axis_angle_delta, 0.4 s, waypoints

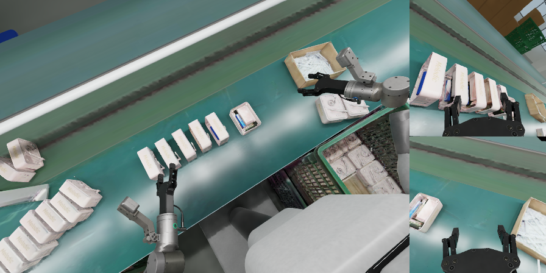R 375 -422 178, 76 27 -60, 36 -93 3, 72. L 346 194 184, 86 -36 -35, 0 -69 72, 72. Camera 218 123 815, 26 -15 -95, -51 -86 0

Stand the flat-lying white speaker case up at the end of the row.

right position: 4.1 11.0 -7.6; rotation: -0.06 -0.77 -0.64 13.8
left position: 0.0 0.0 0.0; gripper: 7.2
